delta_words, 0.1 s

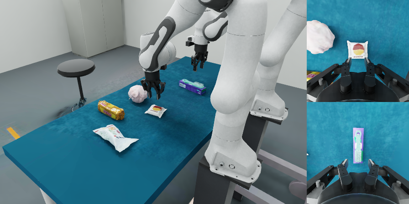R 276 546 1300, 0 100 0, 71 0 71, 60. L 3 598 1047, 8 100 2, 88 -6 -47, 39. Camera 712, 0 52 85, 100 0 0

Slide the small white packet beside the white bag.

R right 0 open 1 L right 10 up 4 away 8 cw 1 tipleft 3 open 1
